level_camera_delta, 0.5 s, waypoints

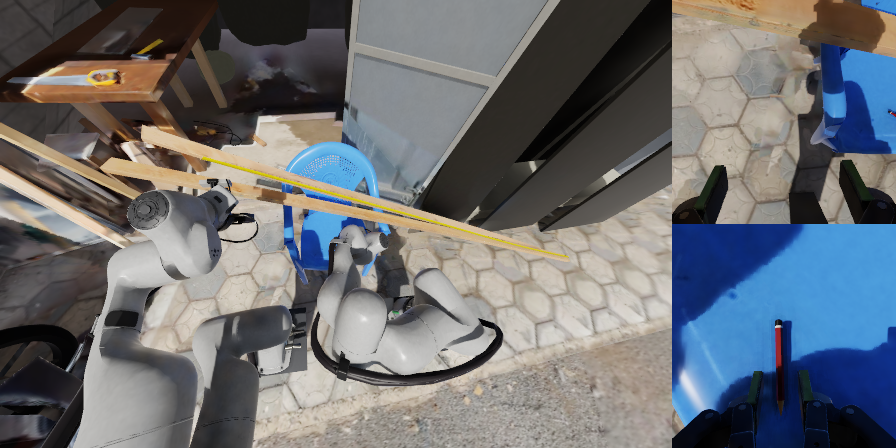R 76 1017 407, -49 84 24, 43 0 90, 34. L -321 589 327, -4 89 45, 99 0 11, 91. Camera 1009, 4 88 48, 100 -5 0

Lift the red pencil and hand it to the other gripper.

R493507500491499484501
